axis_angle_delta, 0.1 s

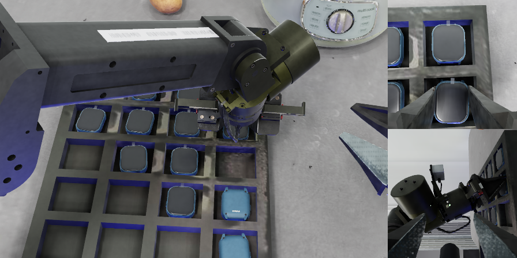R 350 -157 154, 44 90 -1, -2 0 -100, 52. L 418 -15 42, 43 4 -90, 10 -99 0, 38. Camera -34 -38 625, 58 11 -80, 19 -98 0

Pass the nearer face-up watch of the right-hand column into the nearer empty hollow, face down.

right position: 0.0 0.0 0.0; gripper: 5.2
left position: -0.1 0.0 0.5; rotation: -0.35 -0.50 0.79 0.2; gripper: 2.8
